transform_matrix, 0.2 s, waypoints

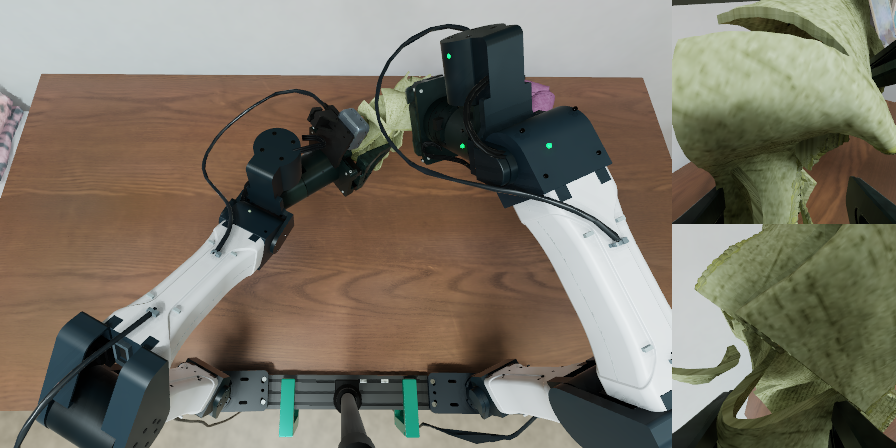R 401 -85 348, 70 21 -68, -64 -24 -73, 44. L 389 -30 291, 58 -81 -10, -81 -59 2, 55. Camera 65 34 792, 34 -1 -94, 1 -100 1
right matrix: 0.314 -0.639 0.703 0.401 -0.949 -0.240 0.206 -0.085 0.037 -0.731 -0.681 0.348; gripper: 0.044
left matrix: 0.074 -0.809 0.584 0.389 -0.071 -0.588 -0.806 -0.030 0.995 0.018 -0.100 0.291; gripper: 0.055

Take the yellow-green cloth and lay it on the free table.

right matrix: 0.317 -0.642 0.699 0.400 -0.948 -0.233 0.216 -0.086 0.025 -0.731 -0.682 0.349; gripper: 0.000
left matrix: 0.076 -0.811 0.580 0.390 -0.070 -0.585 -0.808 -0.030 0.995 0.021 -0.101 0.288; gripper: 0.015
